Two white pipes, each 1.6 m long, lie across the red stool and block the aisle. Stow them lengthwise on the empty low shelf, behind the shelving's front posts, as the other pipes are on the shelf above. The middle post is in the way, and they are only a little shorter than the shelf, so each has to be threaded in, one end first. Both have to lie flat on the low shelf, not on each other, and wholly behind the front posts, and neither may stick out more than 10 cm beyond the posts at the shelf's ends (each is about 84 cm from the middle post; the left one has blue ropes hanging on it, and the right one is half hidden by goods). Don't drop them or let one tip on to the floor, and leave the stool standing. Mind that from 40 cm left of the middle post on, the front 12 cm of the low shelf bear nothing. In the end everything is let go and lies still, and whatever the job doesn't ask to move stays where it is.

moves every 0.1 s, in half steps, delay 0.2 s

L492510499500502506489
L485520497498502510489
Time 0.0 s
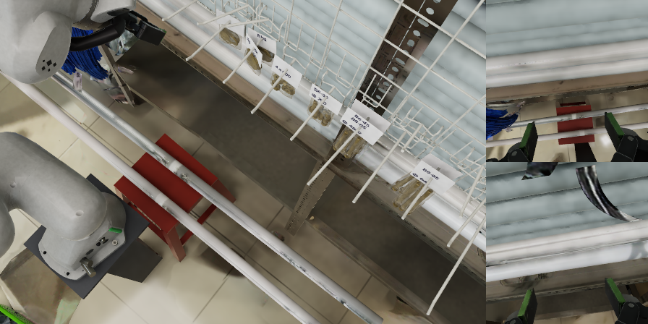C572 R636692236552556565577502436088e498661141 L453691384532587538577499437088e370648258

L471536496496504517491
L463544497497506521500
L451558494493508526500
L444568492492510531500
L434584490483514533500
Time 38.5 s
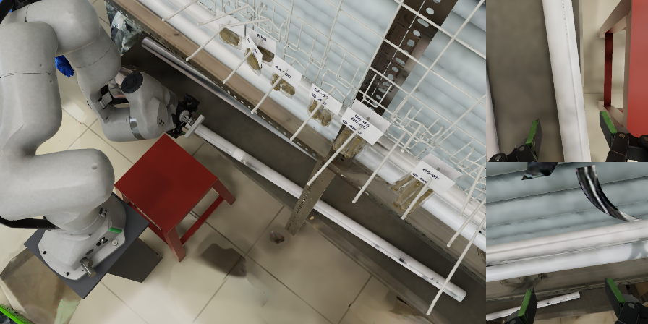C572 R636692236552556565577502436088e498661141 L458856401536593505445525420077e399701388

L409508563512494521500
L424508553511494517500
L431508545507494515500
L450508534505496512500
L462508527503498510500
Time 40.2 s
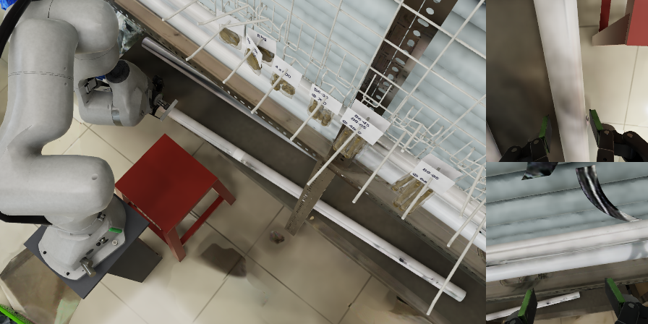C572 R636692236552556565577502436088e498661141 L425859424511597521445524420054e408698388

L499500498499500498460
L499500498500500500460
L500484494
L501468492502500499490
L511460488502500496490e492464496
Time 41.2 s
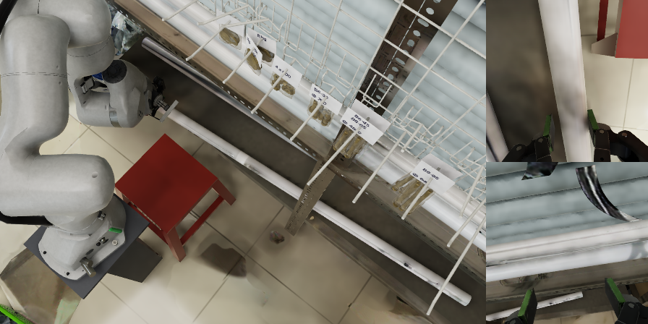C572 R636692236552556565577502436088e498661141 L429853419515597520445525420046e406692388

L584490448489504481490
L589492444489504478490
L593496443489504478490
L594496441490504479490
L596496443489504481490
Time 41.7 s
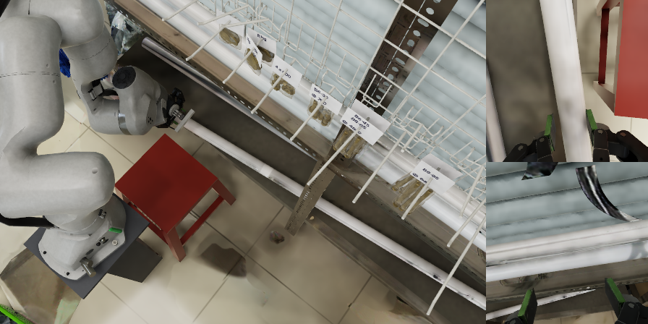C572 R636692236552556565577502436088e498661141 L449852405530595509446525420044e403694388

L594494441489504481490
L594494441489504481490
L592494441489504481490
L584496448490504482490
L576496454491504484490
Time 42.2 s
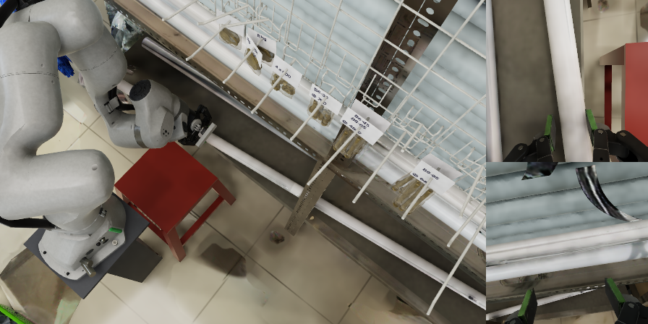C572 R636692236552556565577502436088e498661141 L473852388545589498447525419044e401702388

L560496468491504486490
L550496476493504488490
L536496499497504490490
L529496510499504493490e493514498
L530496527504506492490e493512498
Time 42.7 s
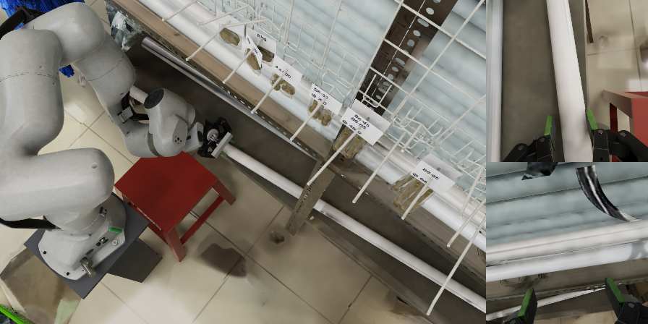C572 R636692236552556565577502436088e498661141 L489852378555583489446525419043e400710388

L537494537505508490490
L542498543507512489490
L540500545508512488490
L533500540508512491490
L529504531505508493490
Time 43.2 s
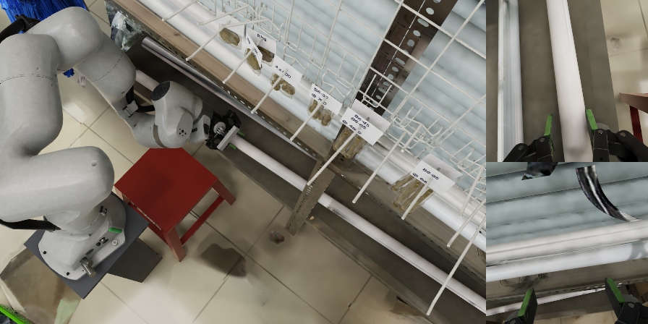C572 R636692236552556565577502436088e498661141 L497852386560579488443532425043e398715387

L522508523503506497490
L518512519
L511510509
L507502505
L504496502
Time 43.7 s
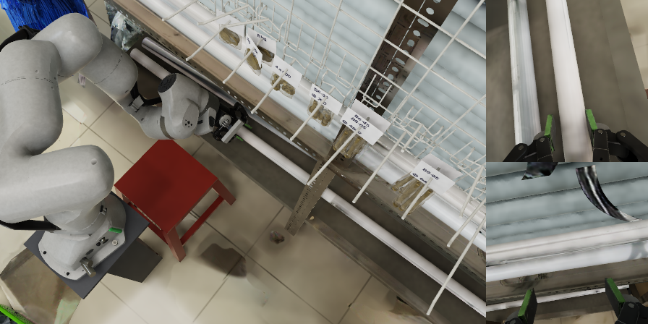C572 R636692236552556565577502436088e498661141 L502854392562577487440536428043e397720386

L503496500
L501496502
L501496502
L501496502
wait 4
L500498500500500500527
L500498500500500500527
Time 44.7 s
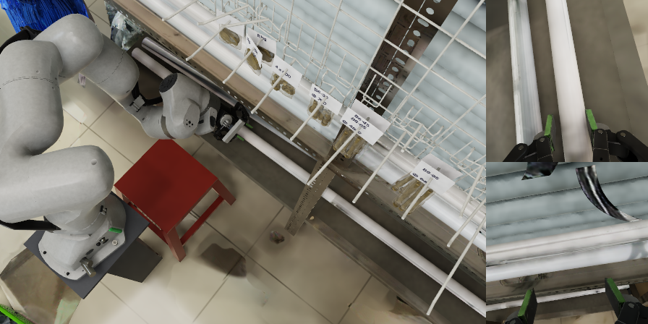C572 R636692236552556565577502436088e498661141 L503854392562577488440537429043e398720386

L500500500500500500527
L498502501500500500519
L491488505498500501510
L482472510
L465450511495500504500
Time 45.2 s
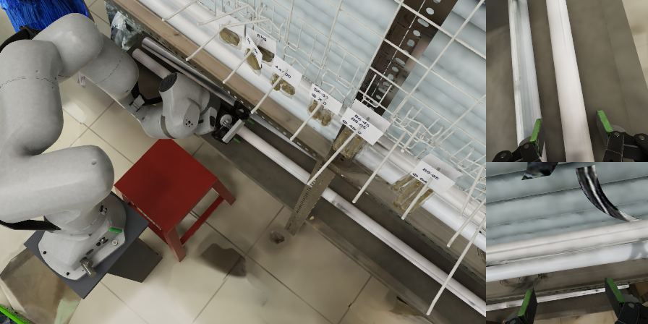C572 R636692236552556565577502436088e498661141 L502853392562577488440537429070e397719386

L454440507492500506500
L450448493491500511500
L449462480492500512500
L441478458493498516500
L428482446493498519500
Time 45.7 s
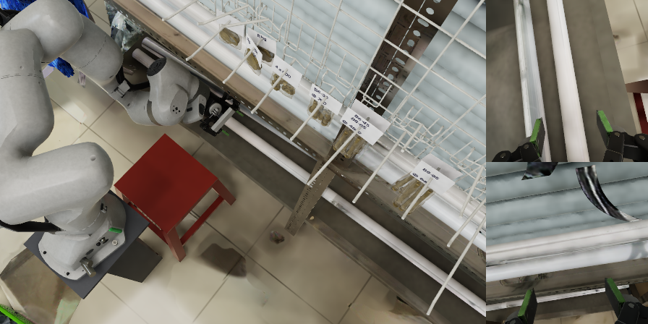C572 R636692236552556565577502436088e498661141 L494843394559579484439531427071e391706387

L414476439494498524500
L409470438492498525500
L415474446494496521500
L429478456493496516500
L447486469496496511500
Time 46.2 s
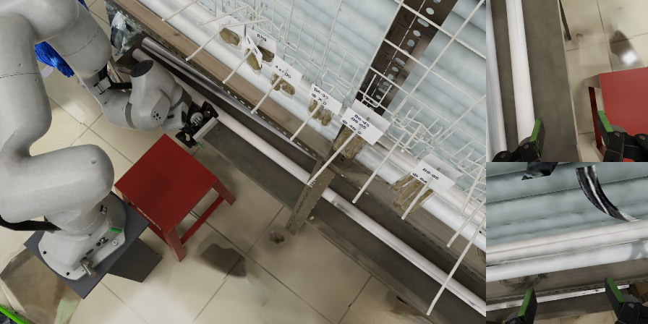C572 R636692236552556565577502436088e498661141 L472836379543588478435512425071e394685386

L459488477496496508500
L481492490
L494498500
L502502506
hold
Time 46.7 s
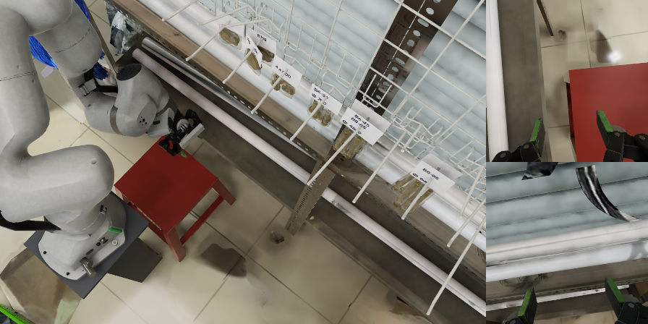C572 R636692236552556565577502436088e498661141 L461832372537590476437505422071e394676383

hold
hold
hold
hold
hold
hold
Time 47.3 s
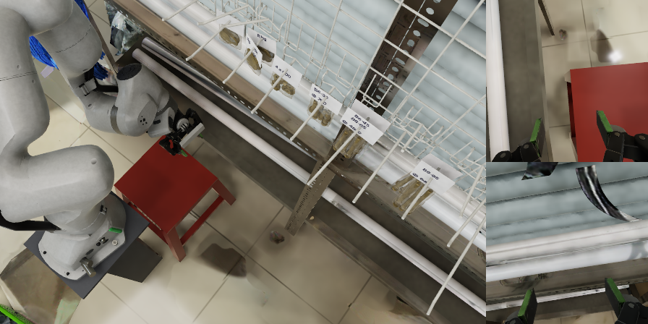C572 R636692236552556565577502436088e498661141 L461833372537590476437505422071e394676383

hold
hold
hold
hold
hold
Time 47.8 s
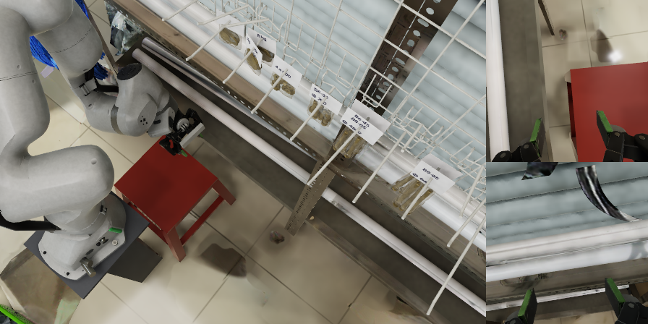C572 R636692236552556565577502436088e498661141 L461833372537590476437505422071e394676383

hold
hold
hold
hold
hold
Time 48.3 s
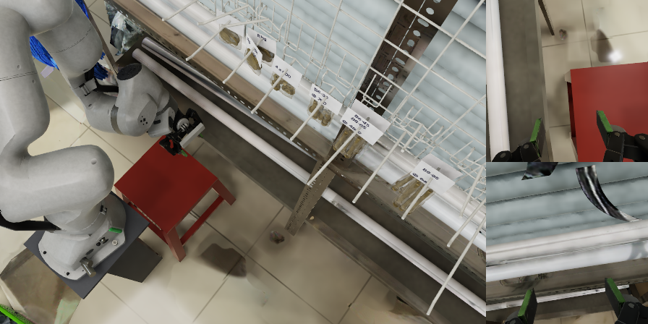C572 R636692236552556565577502436088e498661141 L461833373537590476437505422071e394676383

done
